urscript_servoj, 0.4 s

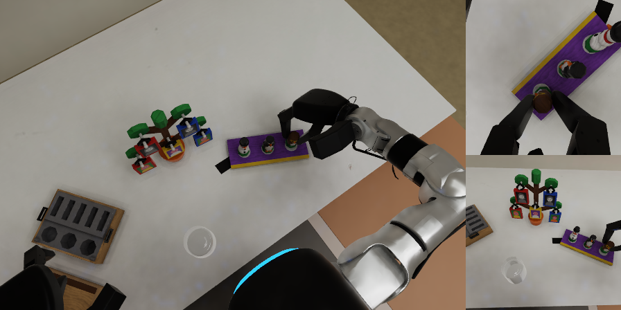R joints -14 -88 24 5 15 -15 10, 279 -252 56, -9 23 -97, 93 36 0, 22, tips -4 83 145, 2 122 143, -47 55 75. L joints 22 74 20 -19 15 12 10, 299 323 116, 37 7 -93, 92 -16 36, 40, tips 12 77 135, 14 134 133, 55 59 66. Camera 116 21 765, 28 -17 -95, -54 -84 -1
servoj([-0.2430, -1.5336, 0.4215, 0.0823, 0.2633, -0.2532, 0.1820]) # right
rq_move(197) # right
set_thumb([-0.004, 0.083, 0.145]) # right
set_index([0.002, 0.122, 0.143]) # right
set_middle([-0.047, 0.055, 0.075]) # right
servoj([0.3835, 1.2837, 0.3455, -0.3259, 0.2575, 0.2142, 0.1755]) # left
rq_move(150) # left
set_thumb([0.012, 0.077, 0.135]) # left
set_index([0.014, 0.134, 0.133]) # left
set_middle([0.055, 0.059, 0.066]) # left

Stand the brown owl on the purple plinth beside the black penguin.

servoj([-0.2527, -1.4937, 0.4422, 0.1034, 0.2272, -0.2554, 0.1815]) # right
rq_move(216) # right
set_index([0.002, 0.123, 0.143]) # right
rq_move(132) # left
set_thumb([0.012, 0.078, 0.135]) # left
set_index([0.014, 0.133, 0.133]) # left
